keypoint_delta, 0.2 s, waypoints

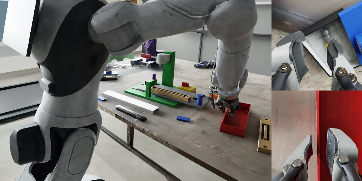R 406 410 801, 30 82 49, 85 0 -53, 18. L -251 379 1377, -7 99 8, 38 -5 92, 26. Camera 445, 0 36 93, 100 0 0

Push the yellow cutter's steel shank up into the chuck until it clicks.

R500500500496500503504500498 L502501514497502488515500492
